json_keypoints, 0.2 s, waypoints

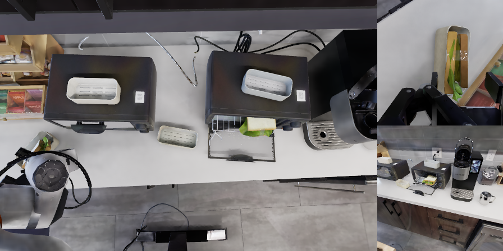R 508 494 146, 16 58 -80, 46 67 57, 65. Camera 452 9 963, 21 -3 -98, 0 -100 3
{"arm": {"points": [489.1, 425.0, 242.6, 488.1, 465.4, 121.8, 527.7, 522.9, 170.9]}}

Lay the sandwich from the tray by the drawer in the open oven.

{"arm": {"points": [496.3, 447.1, 212.4, 495.2, 488.0, 91.9, 534.9, 544.9, 140.6]}}
